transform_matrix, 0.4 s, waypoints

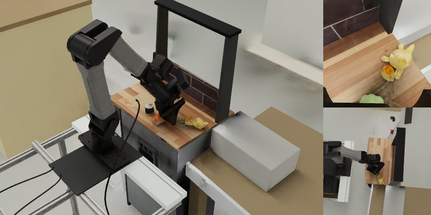R 279 -23 16, 52 -34 -79, -53 -85 1, 53. Camera -484 -834 927, 52 59 -61, 75 -66 0
matrix: 0.672 -0.528 0.520 0.279 -0.408 -0.849 -0.336 -0.023 0.619 0.014 -0.786 0.016; gripper: 0.053

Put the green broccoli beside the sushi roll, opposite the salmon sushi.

matrix: 0.663 -0.527 0.531 0.282 -0.407 -0.850 -0.336 -0.023 0.628 0.007 -0.778 0.017; gripper: 0.052
